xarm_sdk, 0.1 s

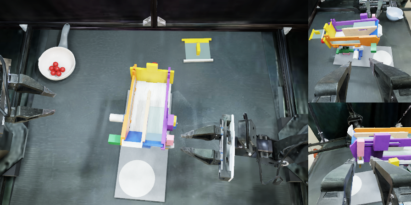R -25 -85 196, 10 99 0, 98 -10 -14, 24. L 29 205 304, 7 -87 -49, -100 -8 0, 29. Camera -173 -23 868, 35 2 -94, 2 -100 -1
right.set_servo_cartesian([-24.9, -85.1, 196.1, -88.4, -81.7, -7.6])
right.set_gripper_position(343)
left.set_servo_cartesian([29.2, 204.8, 303.9, 179.8, -60.9, -85.2])
left.set_gripper_position(424)

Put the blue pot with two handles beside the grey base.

right.set_servo_cartesian([-37.6, -93.0, 212.7, -77.3, -80.7, -20.5])
right.set_gripper_position(354)
left.set_servo_cartesian([29.1, 204.9, 303.6, 179.8, -60.9, -85.1])
left.set_gripper_position(422)
